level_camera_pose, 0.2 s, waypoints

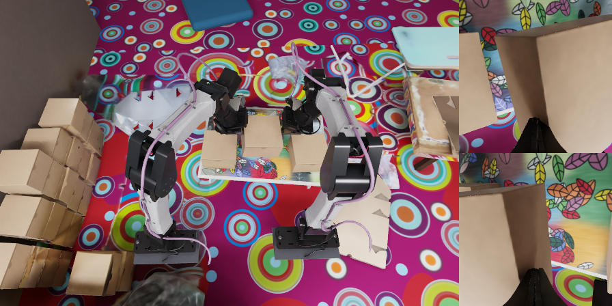R 167 752 467, -42 91 5, 90 42 -7, 0. L 27 741 461, 44 90 5, 90 -43 -11, 0. Camera 919, -2 89 46, 100 2 0
R542688367458591505590542493000 L507685365544590505590457489000

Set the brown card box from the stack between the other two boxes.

R542693367451587503587549496000 L514690368547588506588454488000
